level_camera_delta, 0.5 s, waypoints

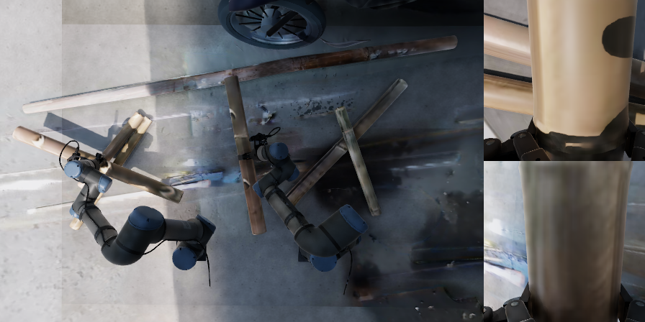R 14 1645 7, -50 87 -7, 85 50 16, 68. L -740 1655 -41, -6 100 3, 38 0 92, 68. Camera 1801, 0 100 -1, 100 0 0

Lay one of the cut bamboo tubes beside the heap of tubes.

R400575485499501500460 L500499500500501501459
